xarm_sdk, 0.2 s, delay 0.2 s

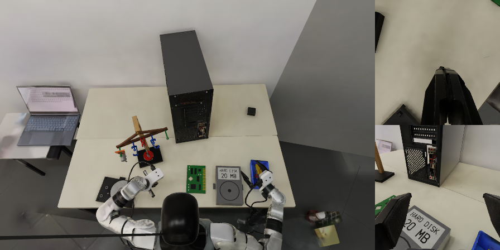R 280 -297 186, 85 52 -8, 52 -85 4, 81. L 250 140 79, 30 -33 -90, -82 -57 -7, 0. Camera -83 -37 1147, 53 2 -85, -1 -100 -3
right.set_servo_cartesian([280.0, -296.5, 185.6, 152.8, -85.0, 58.7])
right.set_gripper_position(842)
left.set_servo_cartesian([250.3, 139.9, 78.8, -175.6, -26.1, -57.2])
left.set_gripper_position(0)

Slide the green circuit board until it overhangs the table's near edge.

right.set_servo_cartesian([280.0, -296.3, 185.4, 153.5, -84.9, 58.0])
right.set_gripper_position(849)
left.set_servo_cartesian([263.4, 84.0, 70.6, -177.4, -21.9, -69.4])
